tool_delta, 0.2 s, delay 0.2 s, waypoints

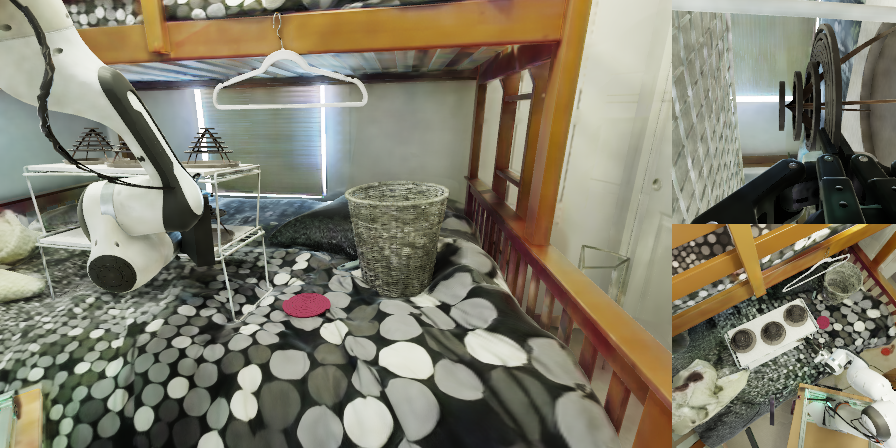R -365 245 829, -5 4 100, -2 100 -4, 5. Camera 587, -1 31 95, 100 2 0

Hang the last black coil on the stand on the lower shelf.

R498501501500499499495
